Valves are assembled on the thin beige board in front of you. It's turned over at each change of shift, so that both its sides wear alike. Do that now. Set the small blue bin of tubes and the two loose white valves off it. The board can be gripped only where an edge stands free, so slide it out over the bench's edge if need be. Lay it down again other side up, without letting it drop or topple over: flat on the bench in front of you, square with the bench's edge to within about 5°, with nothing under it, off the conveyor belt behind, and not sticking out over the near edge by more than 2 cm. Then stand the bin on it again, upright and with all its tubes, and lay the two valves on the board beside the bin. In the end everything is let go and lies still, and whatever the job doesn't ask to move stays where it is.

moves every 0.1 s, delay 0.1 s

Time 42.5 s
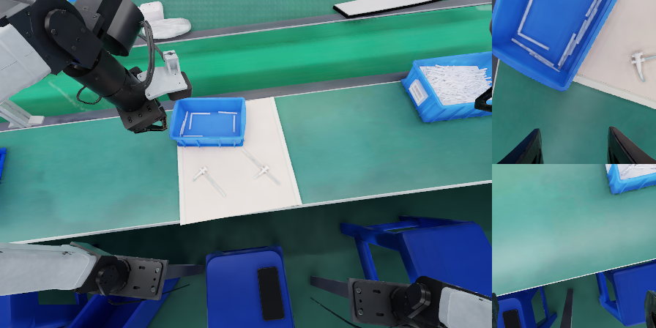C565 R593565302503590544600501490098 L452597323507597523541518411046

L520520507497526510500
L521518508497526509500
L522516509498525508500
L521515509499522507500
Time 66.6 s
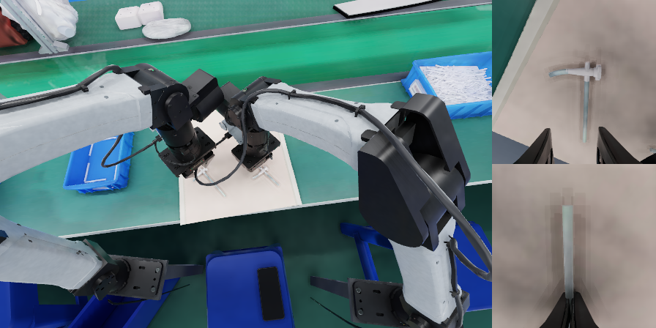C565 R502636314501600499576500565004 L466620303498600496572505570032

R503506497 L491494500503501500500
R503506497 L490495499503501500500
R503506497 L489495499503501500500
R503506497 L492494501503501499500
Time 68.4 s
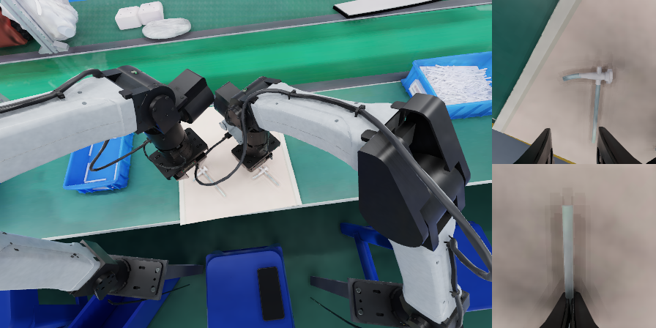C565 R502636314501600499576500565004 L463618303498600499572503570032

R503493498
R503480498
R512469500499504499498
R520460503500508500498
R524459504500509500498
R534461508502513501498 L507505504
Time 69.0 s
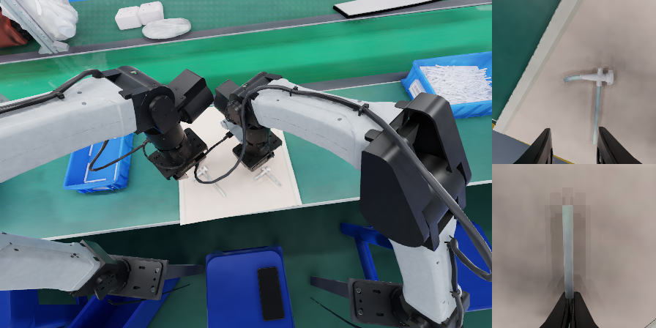C565 R505633312504600496578500562004 L463619303498600499572503569032

R541466510503516502498 L513510508502501500500
R543474509503516502498 L517513511
R545481509503517502498 L518520511502501501500
R543484510503517502498 L518523511
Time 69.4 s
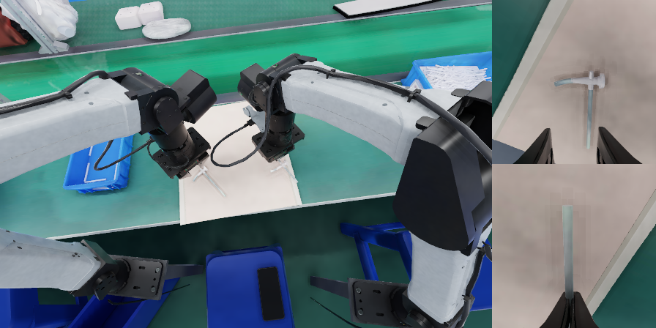C565 R518628315504600495587499549004 L465621305497600500573502568032

R540485510504516502498 L516523511
R540483512505516503498 L512524508
R541483512505517503498 L507525505
R539483512505516502498 L505525502
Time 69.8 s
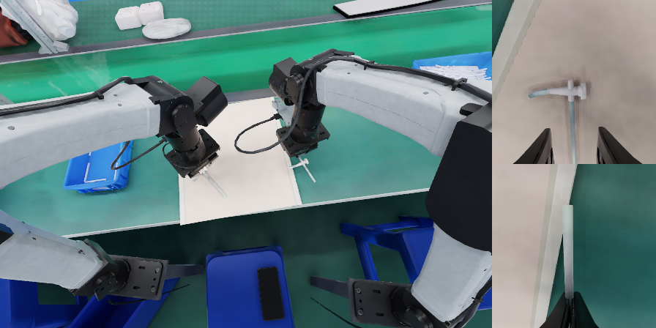C565 R532628316503600494594499533004 L468627307498600502574500568032

R541485512505516502498 L504525501
R542487511505516502498 L504524501
R534487508505514501498 L503520500
R528493508505510501498 L503518500
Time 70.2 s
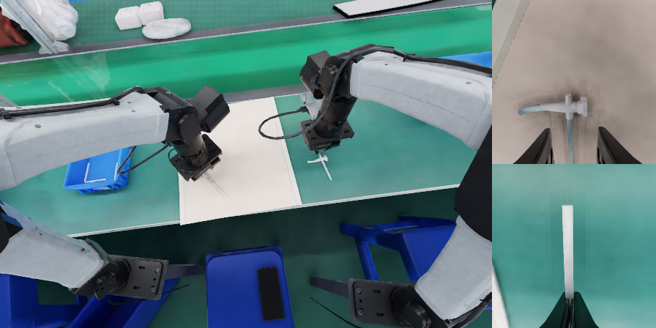C565 R545628319502600493599499516004 L468632307498600502574500568032

R521499508505505501498 L503515500
R518503506505502501498 L503515500
R513504506505501501498 L502513499
R510503507505500501498 L502511498
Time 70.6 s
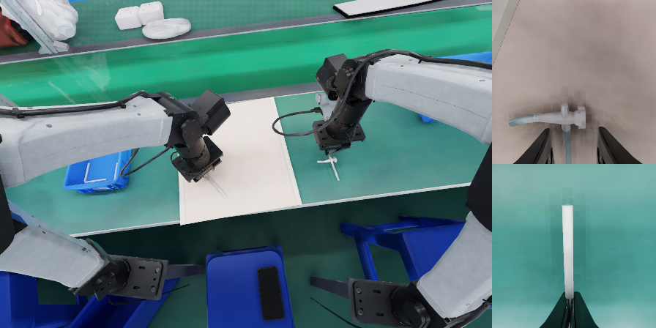C565 R550632319502600494599499511004 L469634308499600503574499568032

R506501507505499501498 L502509497
R504501507504499501498 L501508497
R504500505504499501498 L501508497498499502500
R504501504503499501498 L501508497498499502500
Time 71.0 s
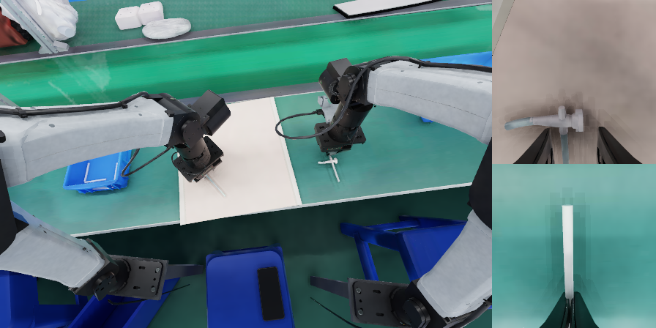C565 R551634320501600496599500511004 L469635308499600504573498568032

R505503503 L501508497498499502500
R504504503 L501508497498499502500
R504503503 L501508497498499502500
R504502502 L501507497
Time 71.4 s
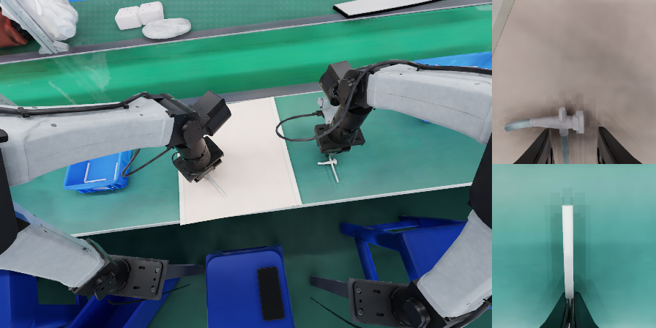C565 R551636320500600497599500511004 L469635308498600503574499568032

R504500502 L501505498
R505500501 L501505498
R505500500 L501505498
R505500500 L501505498
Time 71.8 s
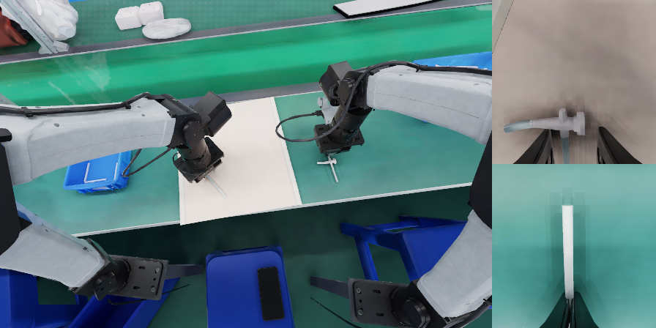C565 R551636321500600498599500511004 L469635308498600503574499568032

R505500500 L501505498
R505500500 L501505498
R504500500 L501505497
R503500499 L501505497
R503500499 L501505497
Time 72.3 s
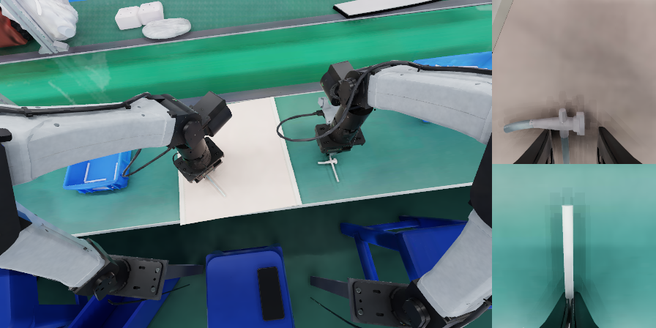C565 R551636321500600498599500511004 L469635308498600503574499568032

R502499499 L500505498
R502499500 L500505498
R502499500 L500505498
R502499500 L500504498
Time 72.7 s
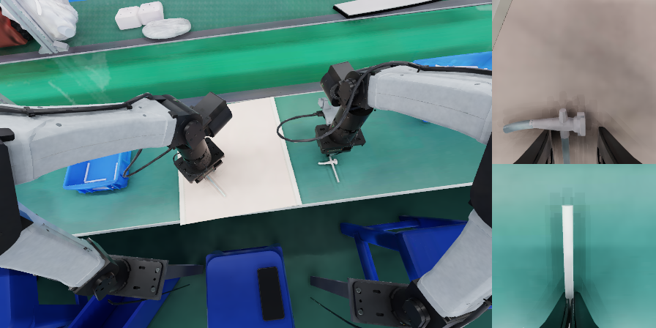C565 R552636320500600497599500511004 L469636308498600503573500568032

R502499500 L500504498
R502499500 L500504498
R502499500 L500503498
R502499500 L500504498
L500503498
L500503498
R499498501 L500503498
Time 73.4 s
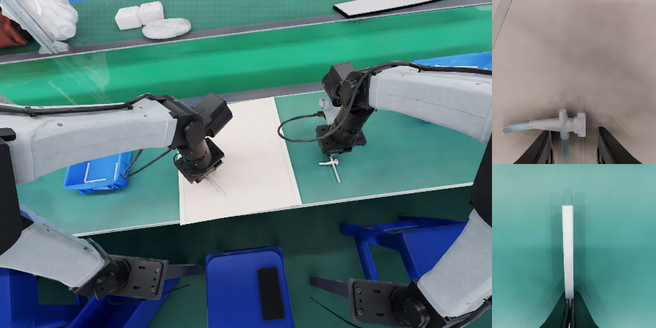C565 R552636320500600497599500512004 L469636308497600503573500568032

R499498501 L500503499
R499498501 L500503499
R499498501 L500503498
R499498501 L500503499
R499497501501500500540 L500503498499500501468
R499496501501500500540 L500503498499500501468
R497482500501500500539 L501502499499500500487
R495467499501500500514 L502502500500500500487
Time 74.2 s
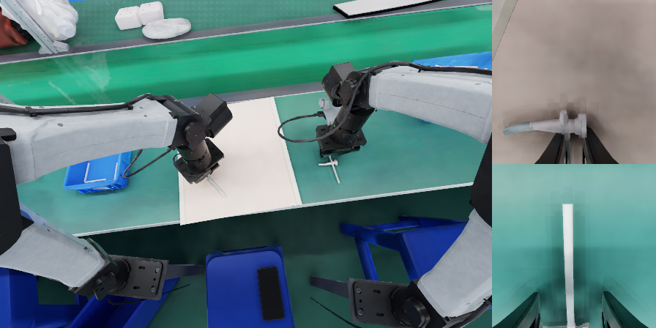C565 R552636320500600497599500512045 L468636308497600502573501568014

R495462500501500500507 L502502500500500500487
R485457495505504504500 L502502500
R476458487507507508500 L502502500
R477467485506507508500 L502502500
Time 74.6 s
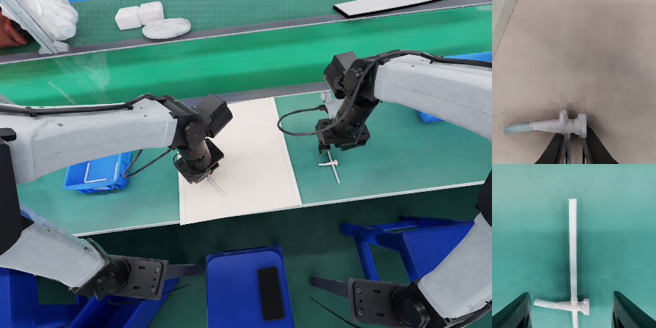C565 R550627320498600500599502510055 L468636308497600502573501568014

R473477481506510512500 L502502500
R470486480507514515500 L502502500
R465490477508516518500 L502502500
R459487482512517520500 L502502500
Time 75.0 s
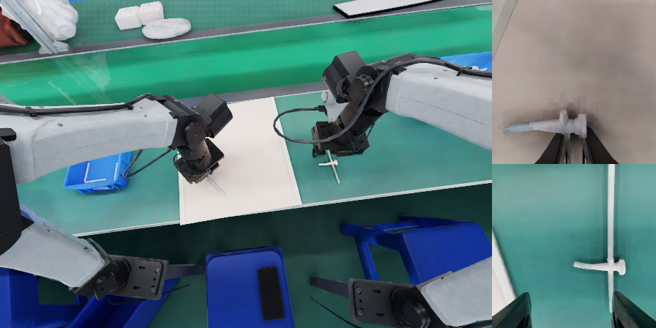C565 R542624310488599504599512502055 L468636308497600503573501568014

R456485488514518522500 L502502500
R456485491515519523500 L502502500
R456484493514520523500 L502502500
R456483493515520524500 L502502500
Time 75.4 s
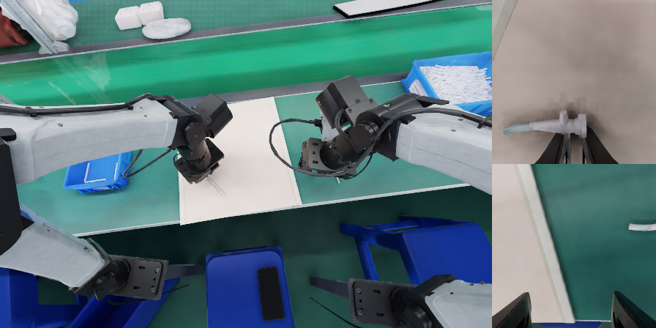C565 R532623302473595516595529490055 L468636308496600503573501568014

R455482494515520524500 L502502500
R456481494515521525500 L502502500
R457480497515521525500 L502502500
R459478499516522525500 L502502500
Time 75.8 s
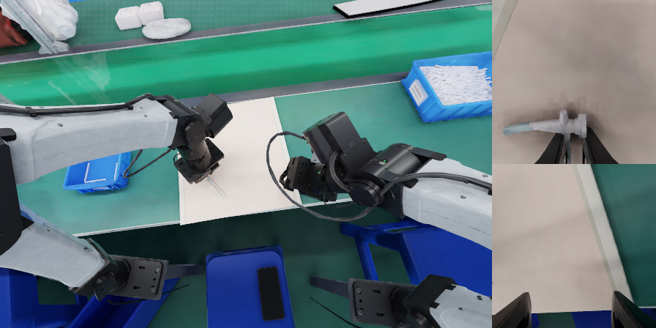C565 R521623295461588528587545482055 L468636308496600503573501568014

R460477499517523525500 L502502500
R460475499517524526500 L502502500
R460473500517525526500 L502502500
R461471501517525527500 L502502500
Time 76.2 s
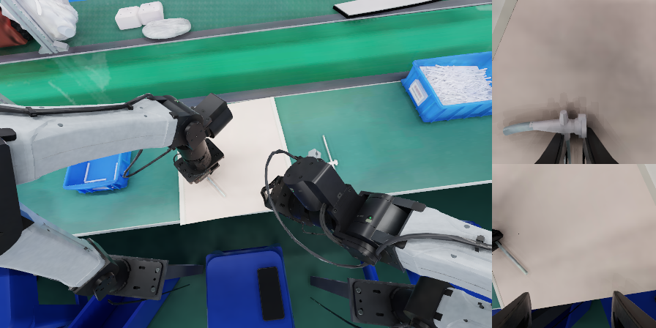C565 R508623286451575544574562475055 L468636308496600503573501568014

R462470501517526528500 L502502500
R465474500516526528500 L502502500
R467476498515526528500 L502502500
R468474497515526529500 L502502500
